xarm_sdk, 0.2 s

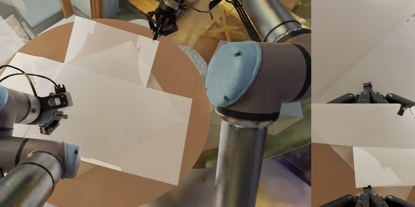R 729 -268 122, -30 42 -86, 62 77 16, 0. L 550 116 45, 18 -36 -91, 82 -46 34, 1. Camera 217 52 751, 36 -31 -88, -36 -91 18
right.set_servo_cartesian([728.7, -267.9, 122.2, 169.7, -29.3, 146.1])
right.set_gripper_position(0)
left.set_servo_cartesian([550.1, 116.4, 44.5, 159.3, 12.4, 56.2])
left.set_gripper_position(5)

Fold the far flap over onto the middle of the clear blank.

right.set_servo_cartesian([715.4, -258.1, 143.1, 170.0, -28.8, 146.0])
left.set_servo_cartesian([550.3, 116.3, 44.6, 159.3, 12.4, 56.2])
left.set_gripper_position(0)
